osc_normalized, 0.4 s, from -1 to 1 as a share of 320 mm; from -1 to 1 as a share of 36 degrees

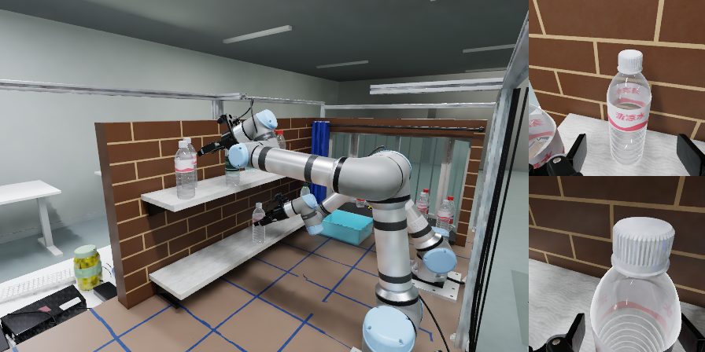R 742 10 226, 83 36 -42, 39 -92 0, 88. L 748 323 617, 87 25 -42, 27 -96 0, 88. Camera -125 1032 774, 61 -76 -22, -78 -62 0

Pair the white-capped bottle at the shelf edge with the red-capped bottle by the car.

[0.001, -0.002, -0.001, 0.000, 0.000, 0.000, -1.00, 0.000, 0.000, 0.000, 0.000, 0.000, 0.000, -1.00]
